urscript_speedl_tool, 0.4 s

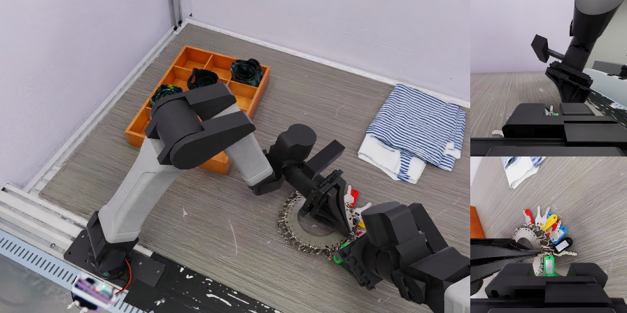R 212 679 237, -2 85 52, 54 45 -71, 18. L 230 677 292, 68 5 -73, -72 -10 -68, 2. Camera 719, 1 82 57, 100 -1 0

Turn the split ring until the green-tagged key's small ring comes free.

speedl(in_tool([-0.003, -0.015, 0.008, -0.25, 0.15, -0.09]), a=5) # right
rq_move(255) # right
speedl(in_tool([0.018, 0.000, -0.004, 0.00, 0.12, 0.00]), a=5) # left
rq_move(255) # left
